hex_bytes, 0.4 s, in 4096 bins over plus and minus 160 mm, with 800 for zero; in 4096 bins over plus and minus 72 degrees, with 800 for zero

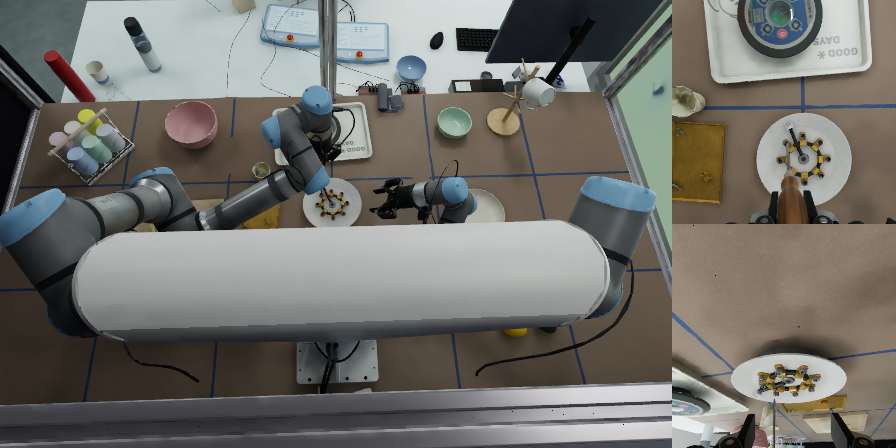R 144 1296 607, -74 65 18, -23 0 -97, 69. L -39 1161 678, 0 100 0, 100 0 2, 25. Camera 1438, 1 93 37, 100 -1 0

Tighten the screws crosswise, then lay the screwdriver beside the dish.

80080080080080080034A7F77F880C800800800FEC
